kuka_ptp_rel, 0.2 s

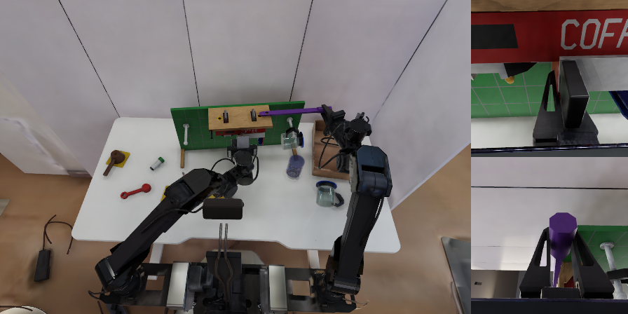R joints -9 125 -60 -67 31 90, 547 -328 264, 93 37 1, 1 -1 -100, 22. L joints -50 151 -92 -62 55 2, 489 -31 176, 99 10 0, 10 -99 0, 4. Camera -170 -31 992, 57 2 -82, 3 -100 0

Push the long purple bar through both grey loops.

R: PTP_REL {A1 0.70, A2 -0.32, A3 0.88, A4 -0.48, A5 -0.71, A6 -0.06}
R: GRIP(0.0)
L: GRIP(0.0)
